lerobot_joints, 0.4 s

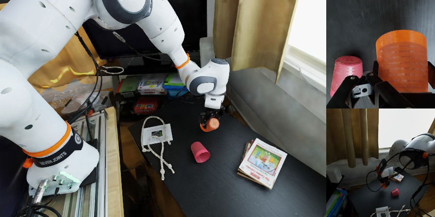R joints 30 66 -15 -95 27 149 79, 559 128 98, -13 -7 -99, 98 15 -14, 69. Camera 289 -358 771, 8 73 -68, 95 -27 -18
{"j1.pos": 30.5, "j2.pos": 66.3, "j3.pos": -15.4, "j4.pos": -95.3, "j5.pos": 27.1, "j6.pos": 149.4, "j7.pos": 79.1, "grip.pos": 78}

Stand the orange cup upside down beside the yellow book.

{"j1.pos": 46.0, "j2.pos": 76.3, "j3.pos": -31.5, "j4.pos": -91.9, "j5.pos": 19.6, "j6.pos": 145.7, "j7.pos": 100.3, "grip.pos": 33}
